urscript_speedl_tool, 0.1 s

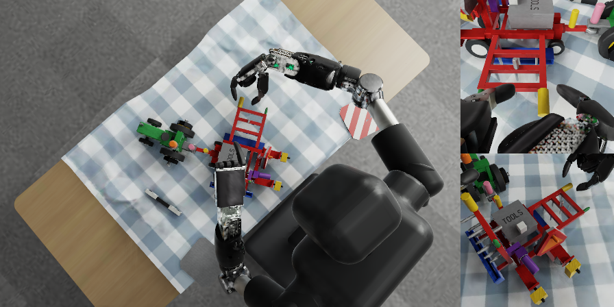R 43 1007 273, -21 55 -80, -97 0 25, 46, tips 16 14 146, -2 84 141, -2 40 81, -17 39 79, -33 39 78. L 3 836 83, 1 62 79, 36 -73 57, 70, tips 8 5 147, 23 97 138, 14 40 79, 28 40 75, 44 41 72. Camera 1104, 0 99 10, 100 0 0

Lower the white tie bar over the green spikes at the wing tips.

speedl(in_tool([0.000, 0.000, 0.000, 0.00, 0.00, 0.00]), a=5) # right
rq_move(143) # right
set_thumb([0.000, 0.000, 0.000]) # right
set_index([0.000, 0.000, 0.000]) # right
set_middle([0.000, 0.000, 0.000]) # right
set_ring([0.000, 0.000, 0.000]) # right
set_little([0.000, 0.000, 0.000]) # right
speedl(in_tool([0.068, -0.074, -0.004, 0.08, -0.13, 0.38]), a=5) # left
rq_move(70) # left
set_thumb([0.000, 0.000, 0.000]) # left
set_index([0.000, 0.000, 0.000]) # left
set_middle([0.000, 0.000, 0.000]) # left
set_ring([0.000, 0.000, 0.000]) # left
set_little([0.000, 0.000, 0.000]) # left
